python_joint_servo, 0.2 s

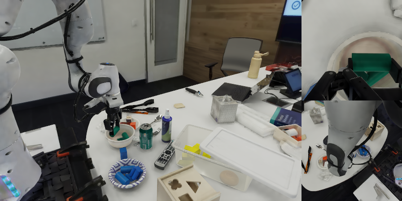R joints 41 42 -4 -133 16 173 71, 393 266 69, -2 -1 -100, 76 65 -2, 60. Camera 142 -521 628, 46 77 -44, 86 -51 -1
arm.servo_j([0.716, 0.726, -0.068, -2.321, 0.278, 3.024, 1.235])
arm.gripper.move(0.060)

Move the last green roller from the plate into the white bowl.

arm.servo_j([0.702, 0.831, -0.051, -2.251, 0.297, 3.078, 1.252])
arm.gripper.move(0.020)
